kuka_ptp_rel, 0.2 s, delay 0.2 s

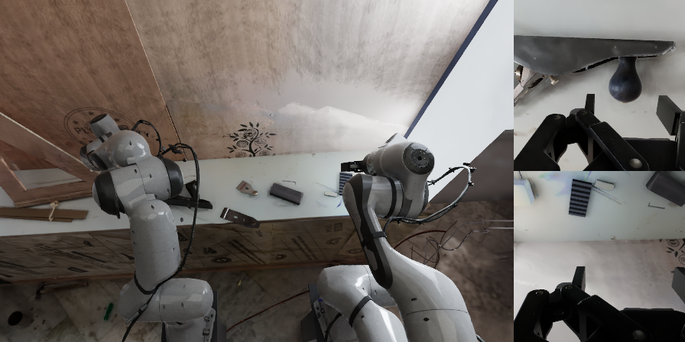R joints -4 -63 -7 -160 -2 126 -8, 351 -331 390, 49 2 -87, 2 100 3, 89. L joints -3 36 30 -100 -24 112 47, 539 492 76, -24 -19 -95, 14 96 -23, 68. Camera -154 20 1229, 52 -2 -85, -6 -100 -2

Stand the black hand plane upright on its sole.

L: PTP_REL {A1 0.22, A2 0.57, A3 -0.38, A4 -0.41, A5 -0.37, A6 0.80, A7 0.28}
L: GRIP(68.3)
